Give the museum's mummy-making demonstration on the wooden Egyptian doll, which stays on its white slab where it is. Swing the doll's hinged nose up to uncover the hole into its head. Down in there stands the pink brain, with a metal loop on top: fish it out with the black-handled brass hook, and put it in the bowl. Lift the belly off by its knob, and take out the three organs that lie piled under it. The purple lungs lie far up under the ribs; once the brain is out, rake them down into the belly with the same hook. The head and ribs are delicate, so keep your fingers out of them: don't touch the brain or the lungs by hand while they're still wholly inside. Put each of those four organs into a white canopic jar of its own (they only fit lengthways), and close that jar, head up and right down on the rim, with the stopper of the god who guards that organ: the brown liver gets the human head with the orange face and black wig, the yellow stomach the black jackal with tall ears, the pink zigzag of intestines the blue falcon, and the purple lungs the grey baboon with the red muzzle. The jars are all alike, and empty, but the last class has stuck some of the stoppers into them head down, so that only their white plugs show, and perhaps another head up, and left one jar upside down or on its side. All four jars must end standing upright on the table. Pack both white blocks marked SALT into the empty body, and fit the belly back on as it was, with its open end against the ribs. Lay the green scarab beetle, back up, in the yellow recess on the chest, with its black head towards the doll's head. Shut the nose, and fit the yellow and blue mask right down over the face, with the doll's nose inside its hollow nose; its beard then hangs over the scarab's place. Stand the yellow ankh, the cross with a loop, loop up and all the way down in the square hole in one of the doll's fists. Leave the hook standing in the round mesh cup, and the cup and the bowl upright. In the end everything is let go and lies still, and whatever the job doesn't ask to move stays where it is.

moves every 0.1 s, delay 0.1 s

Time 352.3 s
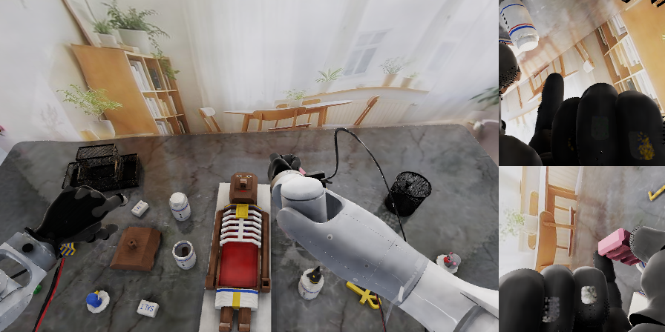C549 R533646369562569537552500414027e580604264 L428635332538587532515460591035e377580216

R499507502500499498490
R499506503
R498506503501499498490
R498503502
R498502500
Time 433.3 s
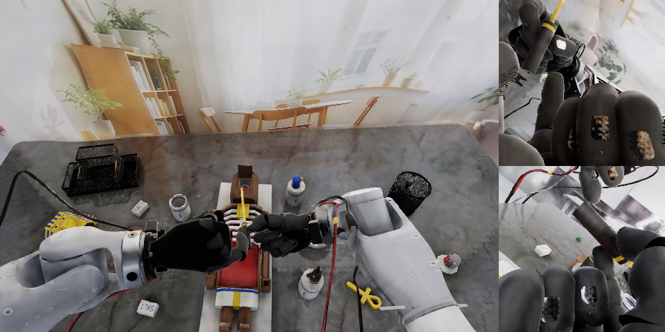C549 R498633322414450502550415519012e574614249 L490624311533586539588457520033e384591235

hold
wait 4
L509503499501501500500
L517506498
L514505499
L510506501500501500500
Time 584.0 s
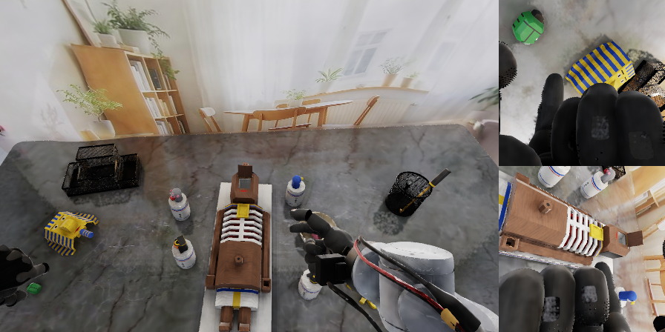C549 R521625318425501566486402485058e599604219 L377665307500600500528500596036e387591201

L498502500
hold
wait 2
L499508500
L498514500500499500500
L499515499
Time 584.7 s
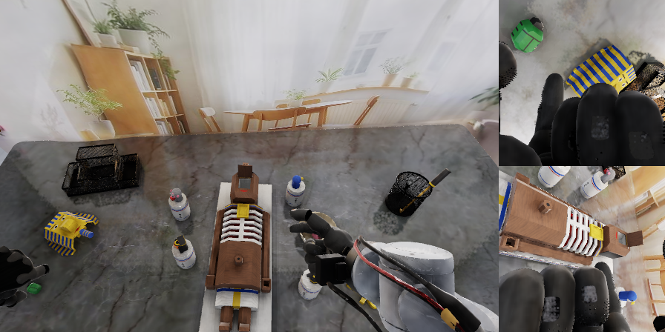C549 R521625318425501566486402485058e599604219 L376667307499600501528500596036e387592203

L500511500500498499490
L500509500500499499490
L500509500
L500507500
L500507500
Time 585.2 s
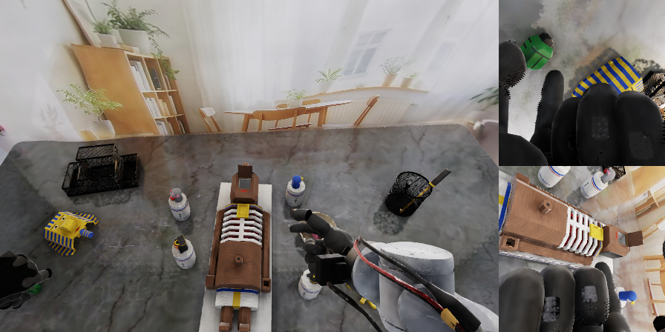C549 R521625318425501566486402485058e599604219 L375673307500600501527500596028e388594205

L500508500
L501507500
L501503500
hold
hold
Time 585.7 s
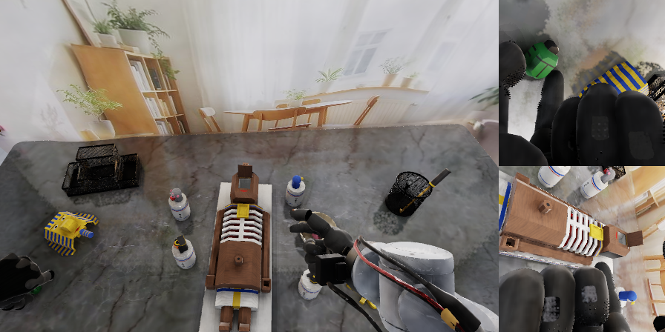C549 R521625318425501566486402485058e599604219 L375675307500600500527500596028e388595206

hold
L500500500500499500474
L500500500500499500474
L500500500500500500488
L500500500500500500488
L500500500500500500488
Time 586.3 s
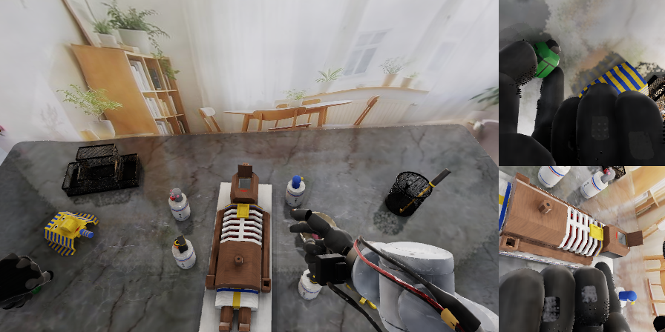C549 R521625318425501566486402485058e599604219 L375675307500600500527500596016e388595205

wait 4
L500493500
L500487500
L501482501
L502481500
L511474503500505500490
L520468507500510500490
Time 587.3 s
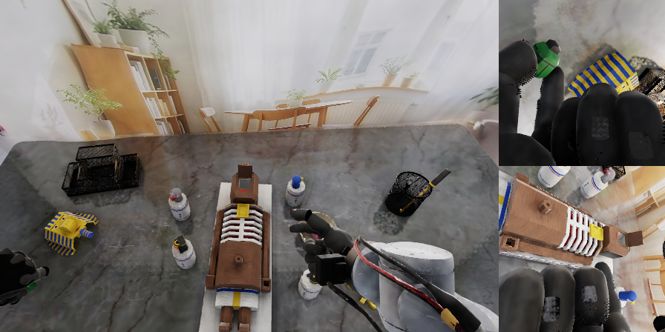C549 R521625318425501566486402485058e599604219 L376668307500600500527500596016e387592203

L529462511501514500490
L534460512500515501490
L535469512500514500490
L534479512501513500490
L532486510501511500490
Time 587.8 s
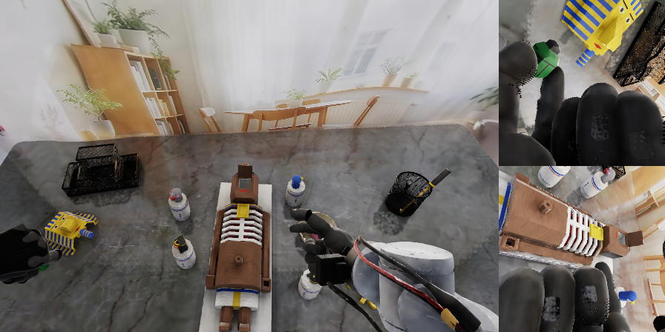C549 R521625318425501566486402485058e599604219 L391652312500600500548500588016e383587205

L533491511500511500490
L535496512500511500490e492493520
L537498513500511500490e492494523
L523499507500507501490
L523499508500507500490
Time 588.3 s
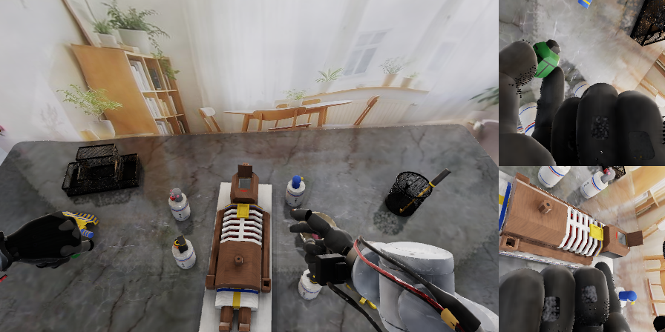C549 R521625318425501566486402485058e599604219 L407649317500600500563500578016e380585214

L529500510500509500490
L536499512500511500490
L523499508500507499490
L523498509501507499490e500500517
L528500510500508500490e501502522
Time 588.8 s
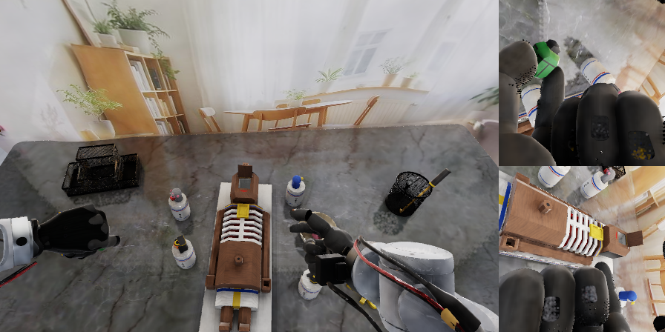C549 R521625318425501566486402485058e599604219 L419649321500600500572500569016e381588221

L536499512500510500490
L522499509500507500490
L523498509500507499490
L528500511500509500490e506504523
L538499512501510499490e508504528
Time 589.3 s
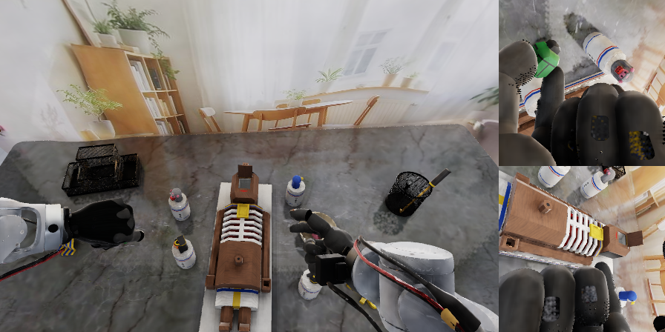C549 R521625318425501566486402485058e599604219 L433650326500600500582500557016e383591231

L522499508501506500490
L523498508500507500490
L528500510500509501490
L538498513500511499490
L523498508500506499490e505496522
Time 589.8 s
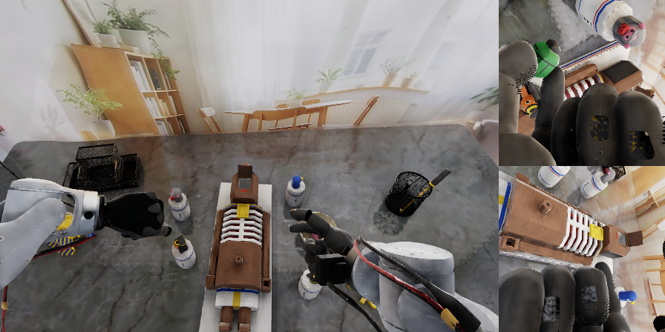C549 R521625318425501566486402485058e599604219 L447650331499600500590500544016e388593242

L522498509500506500490e504493523
L526501510500509502490
L537499512500511500490
L523499508500506499490
L521499508500506500490
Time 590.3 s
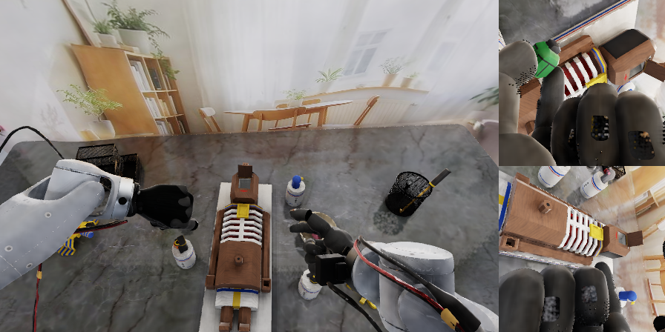C549 R521625318425501566486402485058e599604219 L460650335500600500595500532016e393593254

L528500510500509500490e515491529
L538498512500511499490e520489536
L520500509500506501490
L521500509500506501490
L528500510500509501490
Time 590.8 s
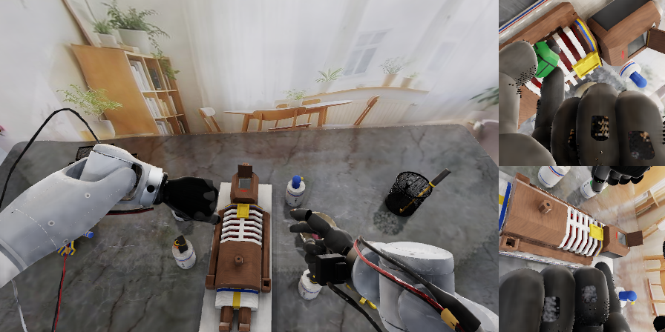C549 R521625318425501566486402485058e599604219 L474650340500600500598500518016e402591267

L537498511500511500490
L521499509500506500490
L518500508500505500490e517488519
L520502508500506500490e521487520
L522501508500507501490
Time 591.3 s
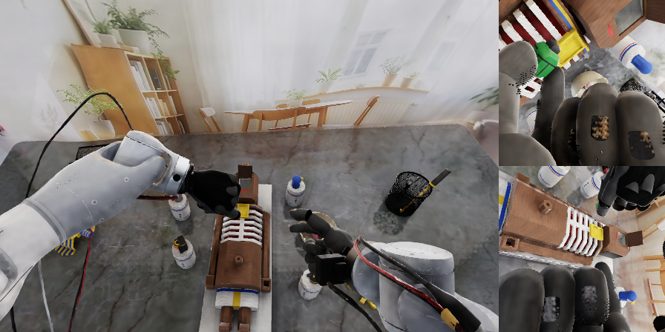C549 R521625318425501566486402485058e599604219 L487650344501600500600499505016e412588277

L516502507500505501490
L512501506500504500490
L508504504
L506506503
L504507501500501501490
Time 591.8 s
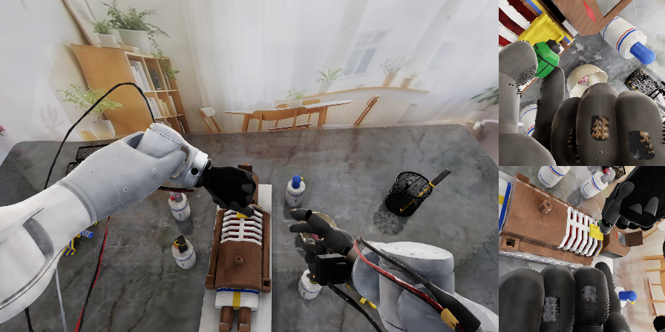C549 R521625318425501566486402485058e599604219 L494651347501600500600499498016e422585284

L504507501
L504506502500502500490
L504506502
L503504501
L502502500
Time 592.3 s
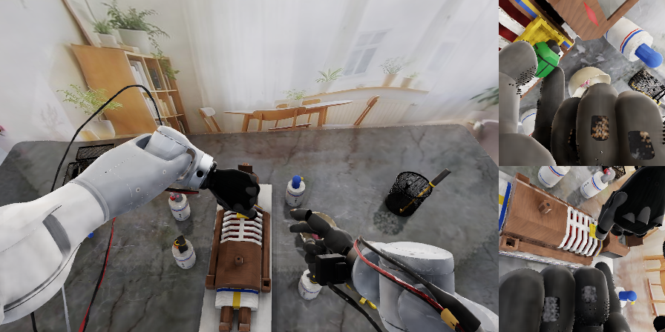C549 R521625318425501566486402485058e599604219 L496654347500600500600500495016e427584285

hold
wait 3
L500503500
L500504500501501500490
L500505499
L500505499
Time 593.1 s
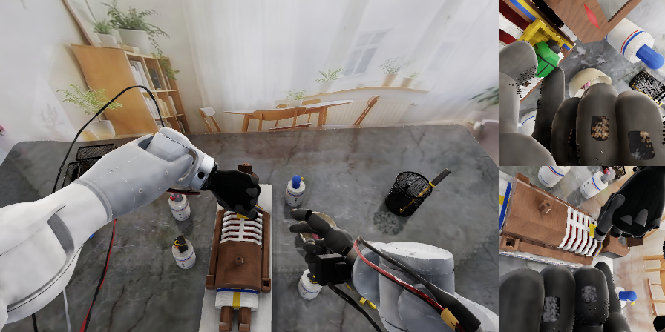C549 R521625318425501566486402485058e599604219 L496655348500600501600500495016e428585285

L500504499
L500502499
hold
hold
L500500499500500500520
L500500499500500500520
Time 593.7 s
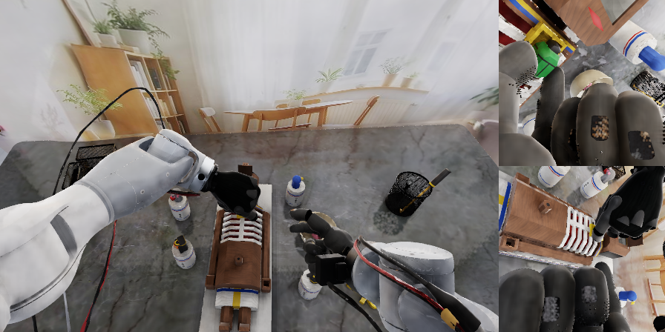C549 R521625318425501566486402485058e599604219 L496656348500600501600500495016e429585285

L500500500500500500514
hold
hold
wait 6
L500490500
L500479499
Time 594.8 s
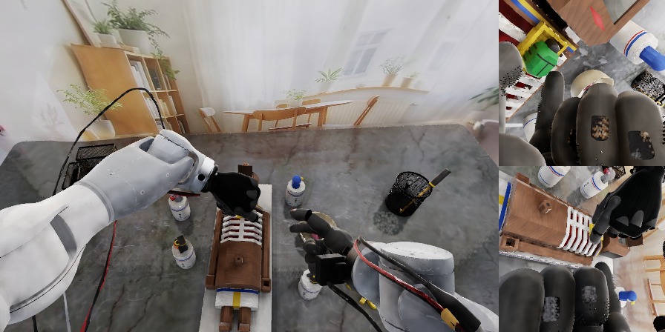C549 R521625318425501566486402485058e599604219 L496656347500600501600500494030e428585285

L501474502500497499500
L501476503499495499500
L501481504496490499500
L501485505494485499500
L501487506494483499500
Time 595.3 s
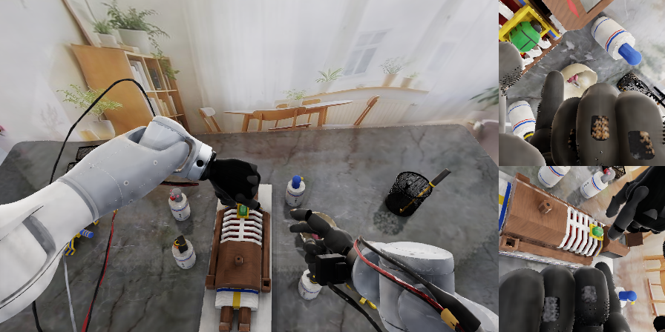C549 R521625318425501566486402485058e599604219 L496646349500600497600500506030e422585283

L502487506494483499500e490508492
L502487506494483499500e491506493
L499489506494483500500
L501488505494483499500
L501487506494483499500
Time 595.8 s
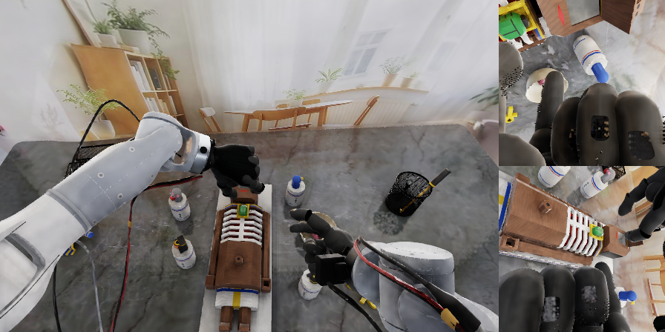C549 R521625318425501566486402485058e599604219 L496640352503599485593502538030e419589279

L503487506493483499500e494501497
L502487506494482499500e492497499
L498490507495483501500
L501490506494483500500
L502492508493483499500
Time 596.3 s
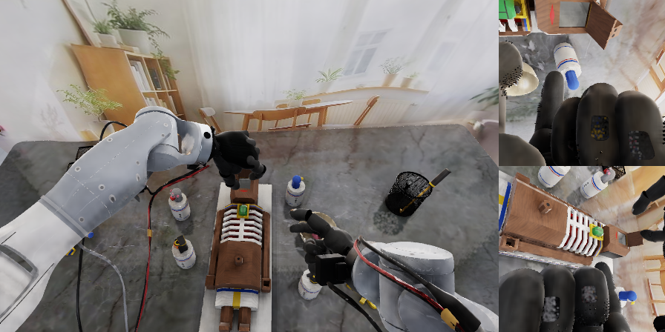C549 R521625318425501566486402485058e599604219 L496635356511596476576508565030e418592277

L503494509494483499500
L502497511494482499500
L503498511493483499500
L503499512493483499500
L502499513493482499500
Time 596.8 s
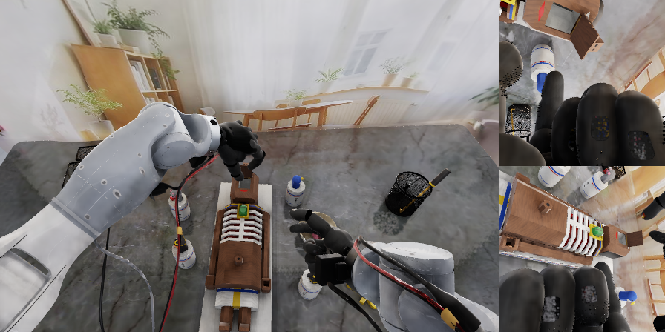C549 R521625318425501566486402485058e599604219 L497633362521593470551516584030e422594277

L502498513493482499500
L503498513493483500500
L503498513493483500500
L502498514494482499500
L501499514494482499500
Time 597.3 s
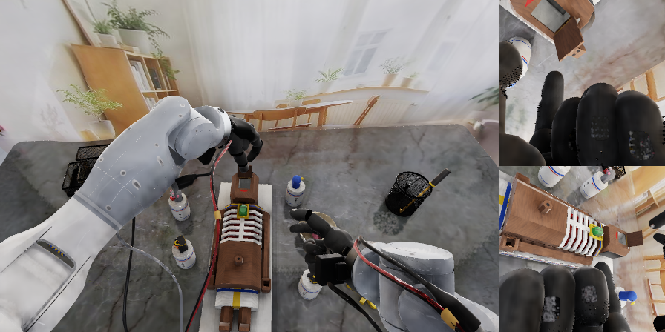C549 R521625318425501566486402485058e599604219 L498633368530589467525526593030e429594279

L502499513493483499500
L502500513493483500500
L502502513493482500500
L502504510494483499500
L501505507495486499500
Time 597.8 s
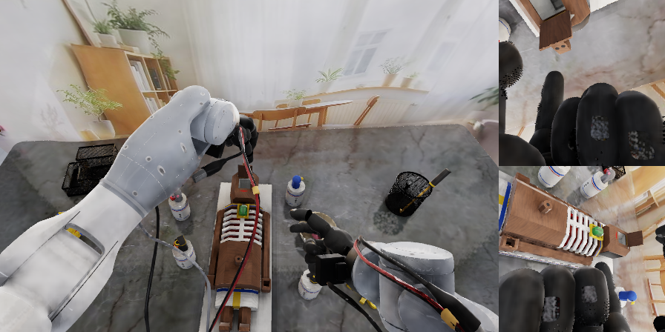C549 R521625318425501566486402485058e599604219 L499634374542585468495537593030e438591283

L500506505495489500500
L500505505496490500500
L501504505496490500500
L501504505496490500500
L501504505497492499500
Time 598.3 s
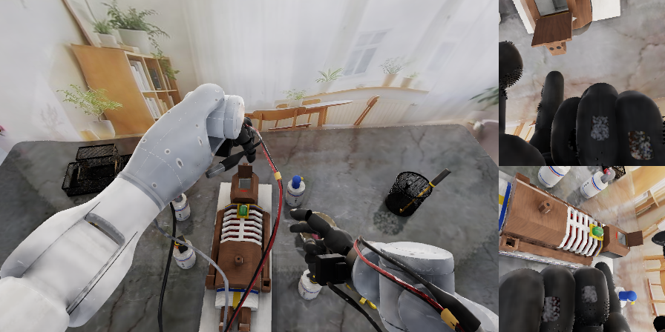C549 R521625318425501566486402485058e599604219 L499637377549583471476544586030e445588285

L500502503498496499500
hold
hold
hold
hold
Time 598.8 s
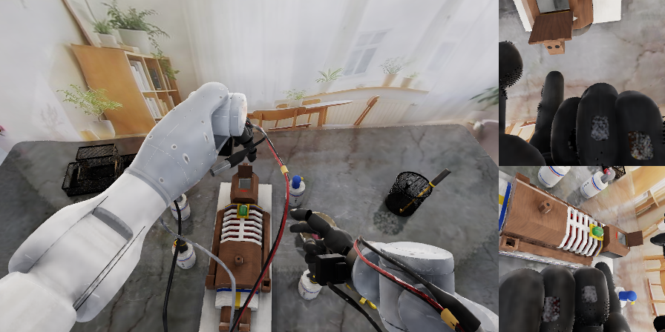C549 R521625318425501566486402485058e599604219 L499638379551582473470547583030e448586286

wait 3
L500510500
L500520499
L500518493
L499512488
L499501484
L499498480
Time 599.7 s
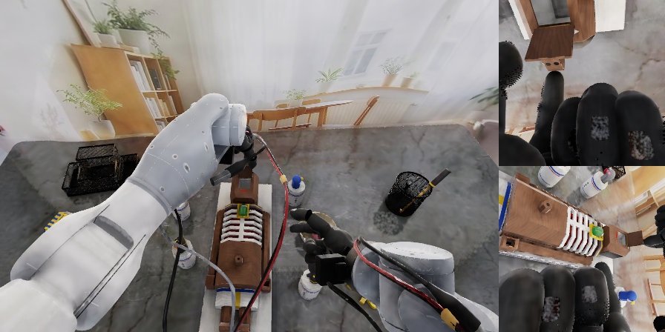C549 R521625318425501566486402485058e599604219 L499642377552581473470547583030e447589284

L499500477
L499503477
L499505482
L499505486
L499503489
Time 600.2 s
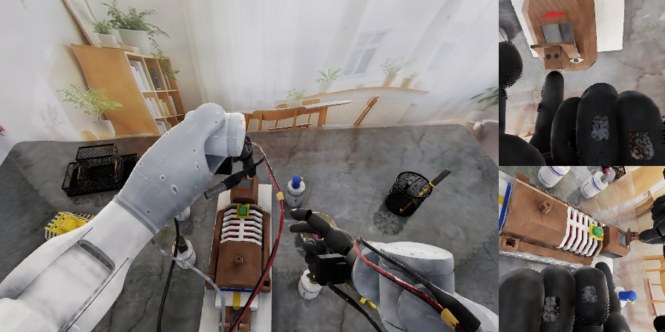C549 R521625318425501566486402485058e599604219 L499641368552581473470547583030e441595279

L499504490
L500503491
L500503493
L500505494
L499506494
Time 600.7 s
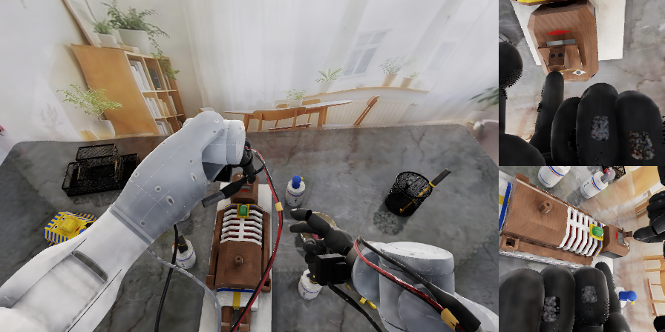C549 R521625318425501566486402485058e599604219 L499642364552581473470547583030e439598277

L499506494
L499504496
L500503498
hold
hold
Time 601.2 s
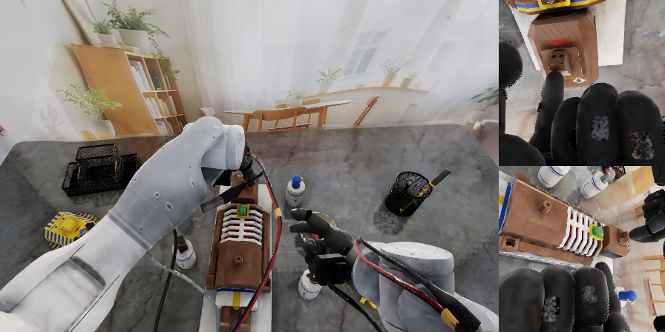C549 R521625318425501566486402485058e599604219 L498643363552581472470547583030e438599276

hold
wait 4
L500491500
L500482500
L492479500501501501533
L485481499503503502533
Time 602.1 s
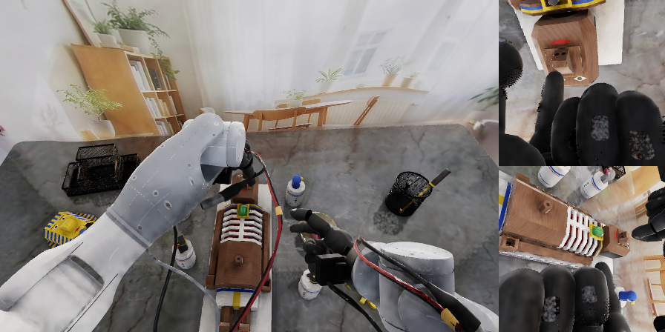C549 R521625318425501566486402485058e599604219 L498640362551581472470547583039e436599276

L473489497504505505515
L467494494504506506500
L467499493503506506500
L468499493503506506500
L466499492504507506500
